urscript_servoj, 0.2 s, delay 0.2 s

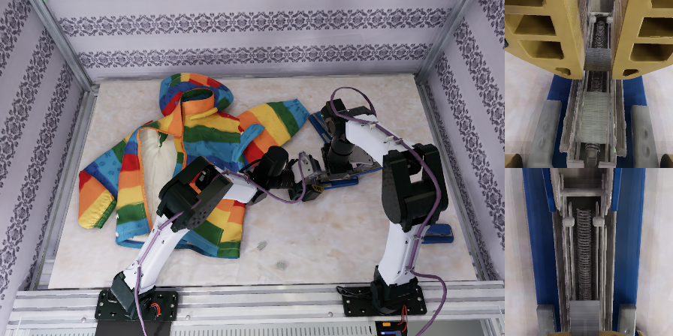R joints 13 111 81 -60 -1 97, 345 -214 46, -1 2 -100, -99 -12 1, 10. L joints -45 137 77 35 31 14, 340 -176 11, 16 -91 -38, -98 -18 1, 59. Camera -150 8 953, 49 1 -87, -2 -100 -1
servoj([0.2349, 1.9295, 1.4085, -1.0427, -0.0251, 1.6950]) # right
rq_move(228) # right
servoj([-0.7782, 2.3946, 1.3466, 0.6033, 0.5324, 0.2394]) # left
rq_move(97) # left

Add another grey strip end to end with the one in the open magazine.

servoj([0.2335, 1.9347, 1.4115, -1.0414, -0.0252, 1.6937]) # right
rq_move(188) # right
rq_move(134) # left
